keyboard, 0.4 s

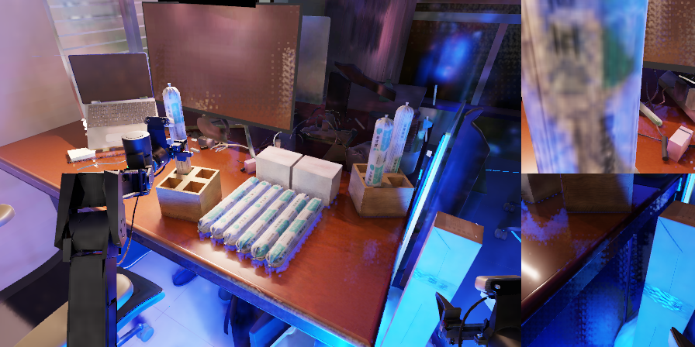R 381 503 360, -3 25 97, 100 1 2, 88. L -247 384 805, 28 4 96, 96 -3 -28, 42. Camera 588, 0 53 85, 100 1 0

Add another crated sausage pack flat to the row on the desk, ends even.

L> d10 r52 s13 k5 j2 x42
